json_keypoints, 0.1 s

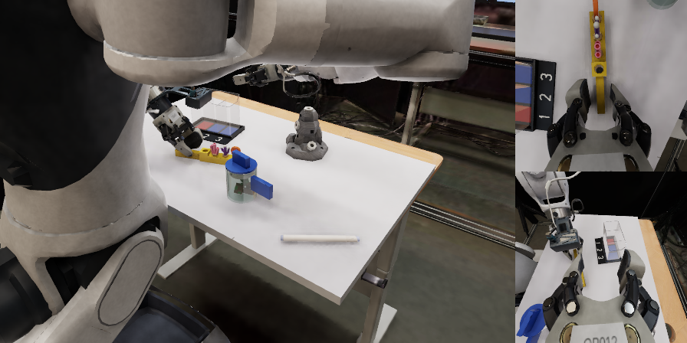R 442 33 194, -2 93 -36, 100 3 2, 63. L 331 113 23, 21 -58 -79, -94 -33 0, 35. Camera -253 -539 490, 67 52 -53, 61 -79 0
{"right": {"points": [444.3, -78.7, 236.6, 400.7, 32.4, 193.1, 484.1, 34.5, 194.9]}, "left": {"points": [306.1, 182.4, 118.3, 304.6, 104.0, 23.4, 356.8, 122.2, 23.6]}}

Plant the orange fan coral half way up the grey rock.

{"right": {"points": [422.5, -71.4, 226.4, 377.1, 31.7, 171.0, 450.5, 39.0, 173.5]}, "left": {"points": [306.0, 182.2, 118.4, 304.3, 103.7, 23.5, 357.2, 122.3, 23.6]}}
